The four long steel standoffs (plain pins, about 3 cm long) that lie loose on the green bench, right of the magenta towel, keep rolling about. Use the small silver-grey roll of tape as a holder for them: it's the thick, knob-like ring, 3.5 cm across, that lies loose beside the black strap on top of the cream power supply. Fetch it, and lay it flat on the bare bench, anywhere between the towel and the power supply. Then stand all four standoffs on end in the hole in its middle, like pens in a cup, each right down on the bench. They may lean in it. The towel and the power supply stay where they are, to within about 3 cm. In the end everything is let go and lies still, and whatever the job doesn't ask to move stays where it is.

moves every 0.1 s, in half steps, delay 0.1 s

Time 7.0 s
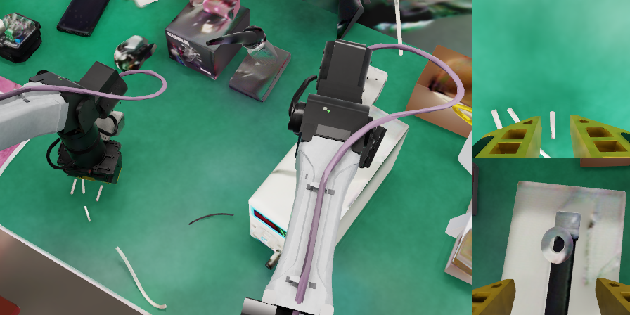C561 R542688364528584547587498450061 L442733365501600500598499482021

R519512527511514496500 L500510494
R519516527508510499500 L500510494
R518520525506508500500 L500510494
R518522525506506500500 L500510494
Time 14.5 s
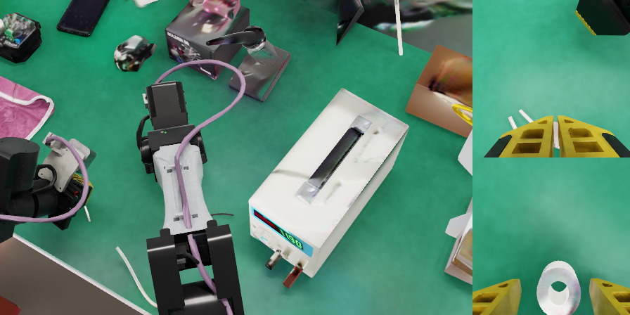C561 R473734378488589545596500527052 L440722359544568559580500440003

R515340442503498503500 L557414556559496464499
R533298426509506502500 L558414552560496459499
R555290407507512504500 L561410549562496458499
R588304368502522501500 L559410545560496457499
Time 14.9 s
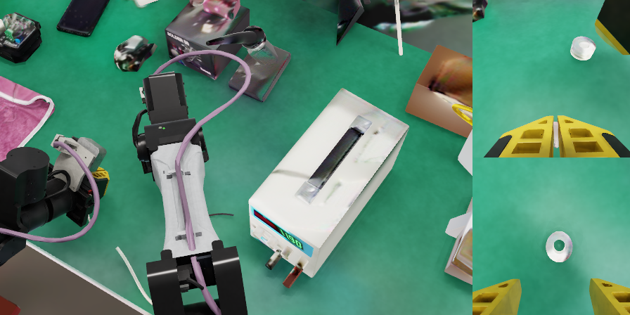C561 R475709369487587548596499527052 L449720363552552568579500439003

R623320345497534500500 L557410541559496458499
R659340315493546499500 L550424534552496463499
R676348300493554499500 L545436527547496466499
R685378293490560499500 L534456521536498473499
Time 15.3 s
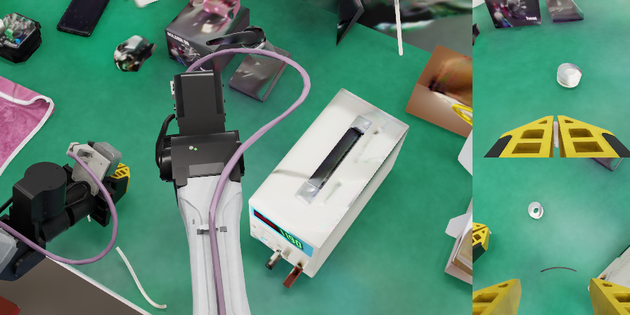C561 R496680346496585552600500509052 L457722365557537573579500438003

R686404291490562499500 L528470516528498479499
R676442298486562501500 L520470514523498482499
R662466307486558501500 L517470511519498487499
R635480334487548502500 L510460513519498487499
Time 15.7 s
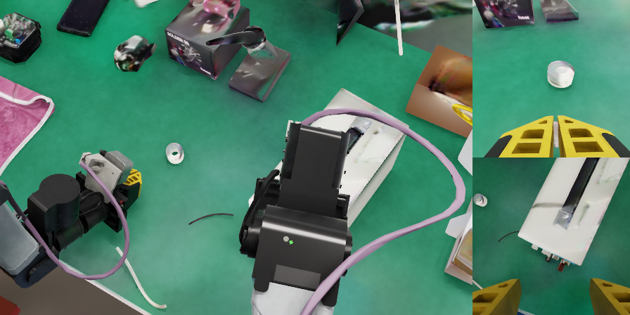C561 R529664317516585551596499471052 L460727364558535573578500438003

R611484356489538504500 L508454515519498487499
R573486392493522505500 L506454515517498486499
R548484418496514505500 L506456515516498487499
R518480450 L505458512515498489499
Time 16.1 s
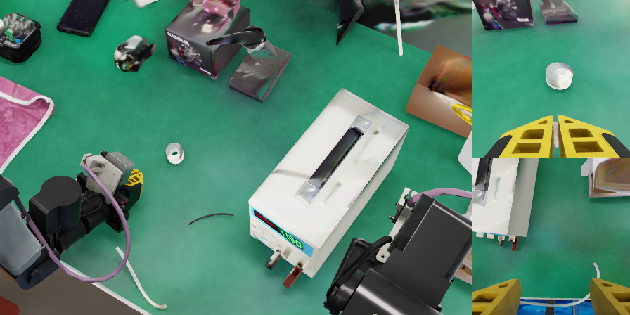C561 R548664297524588541587499450052 L460726365559533574578500438003

R500478472 L505460512515498489499
R490482484504496498500 L505462512513498490499
R488482490 L504468511512498492499
R489482488 L502476507508500494499
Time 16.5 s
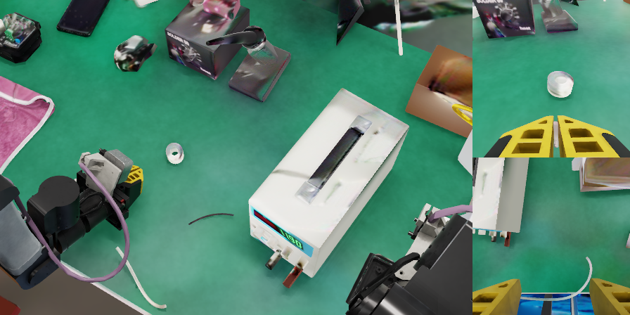C561 R549663295524588541587499451052 L461723366559528576579500438003

R489482488 L503482505507500495499
R489482488 L503490503
R491484489 L502494501
R495488493
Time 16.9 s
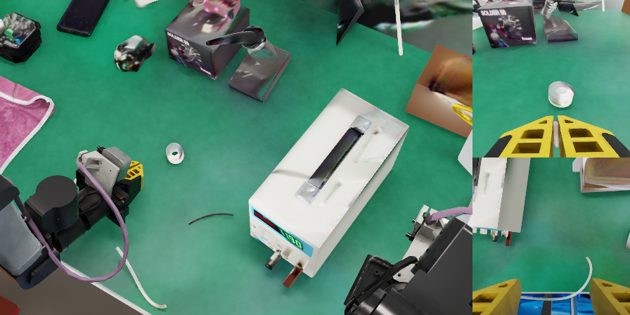C561 R548661294525587542587499451052 L461721366560525576579500438003

R500494497
hold
hold
hold
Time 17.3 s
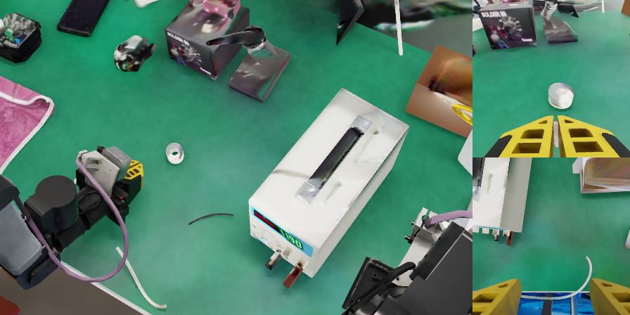C561 R548661293525587543587499451052 L461721366560525576579500438003

L505502504
L509502508
L522504521500502500499
L532512530500502500499
L543522539500502500499
L548528543
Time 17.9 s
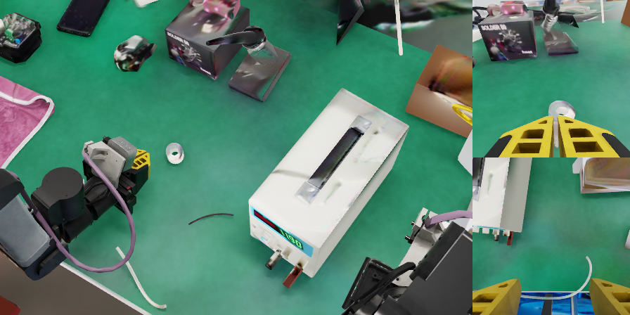C561 R548661293525587543587499451052 L466719372560521577579500438003

L547522540500502500499
L544518537500504500499
L529526524
L518528513496502505499
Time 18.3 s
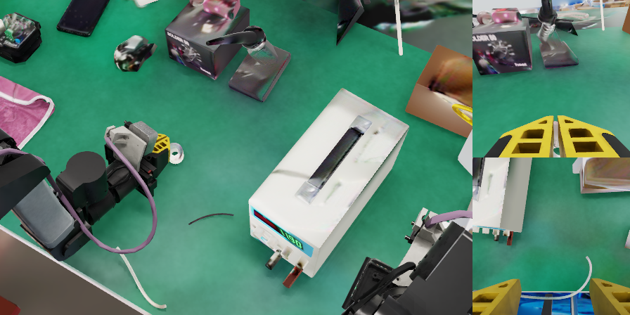C561 R548661294525587543587499451052 L473719380562516577578500438003

L509530502495502506499
L503530497493500505499
L502528494493502505499
L502524494493502505499
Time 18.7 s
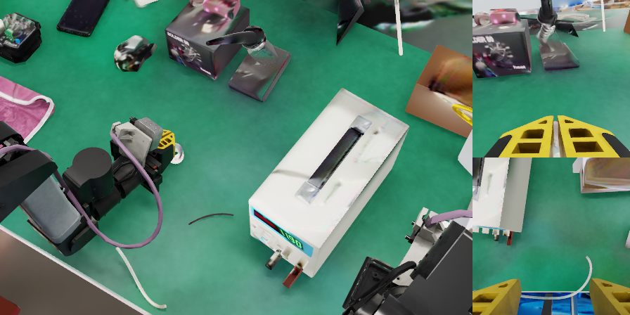C561 R548661294525587543587499451052 L474719381562516577578500438003

L502524494495502506499
L501524496495500506499
L501522496496500505499
L501516496
L501512498497500503499
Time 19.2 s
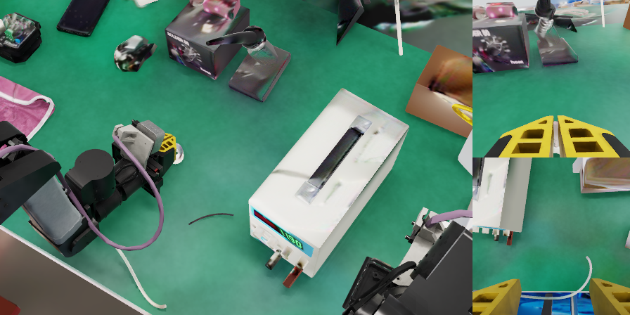C561 R548661294525587543587499451052 L474722380562519576578500437003

L500508500
L499516502496500502499
L499524502495500503499
L499530502493500505499
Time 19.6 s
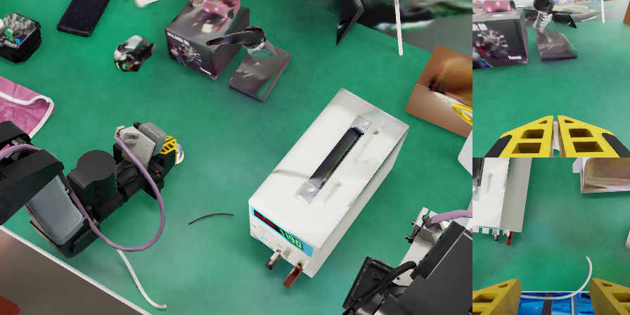C561 R548661294525587543587499451052 L475724380562521576578500437003

L500530503493500505499
L499524502
L499518502
L496510502
